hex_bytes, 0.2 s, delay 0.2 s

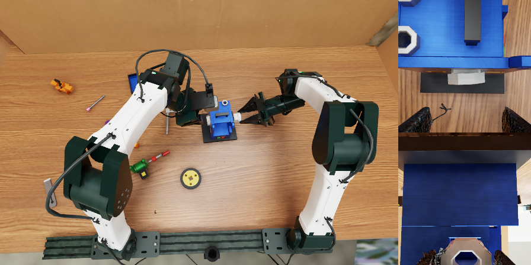R 151 696 331, -86 50 -10, 12 0 -99, 30. L 4 652 314, 50 86 6, 11 0 -99, 43. Camera 785, 1 93 37, 100 -1 0

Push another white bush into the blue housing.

7FC7F67FE7FD8107F0FFF80080080080080080082C
